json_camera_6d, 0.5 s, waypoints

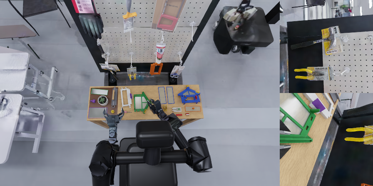R 86 71 1282, -46 -54 71, 85 -51 16, 19. L -189 97 1099, -3 -92 39, 100 -2 5, 107. Camera 1354, 0 -32 -95
{"right": {"position": [0.086, 0.071, 1.282], "rotation": [-0.270, -0.673, -0.689, 0.847, -0.506, 0.162], "gripper": 0.019}, "left": {"position": [-0.189, 0.097, 1.099], "rotation": [0.038, -0.396, -0.918, 0.999, -0.016, 0.049], "gripper": 0.107}}

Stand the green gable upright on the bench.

{"right": {"position": [0.067, 0.050, 1.308], "rotation": [-0.274, -0.674, -0.686, 0.842, -0.513, 0.168], "gripper": 0.019}, "left": {"position": [-0.189, 0.097, 1.099], "rotation": [0.038, -0.396, -0.918, 0.999, -0.016, 0.049], "gripper": 0.107}}
